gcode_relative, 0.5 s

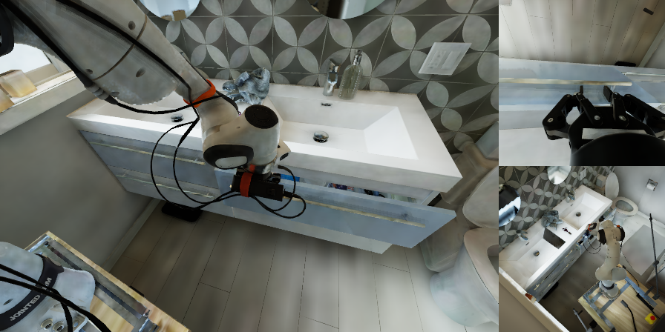R 517 -291 -101, 20 14 -97, -27 96 9, 53. Camera 122 -491 451, 61 35 -71, 45 -89 -5

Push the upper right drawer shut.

G91 G1 X-17.5 Y-5.5 Z16.8 A-1.7 B0.1 C-1.8 S52.6
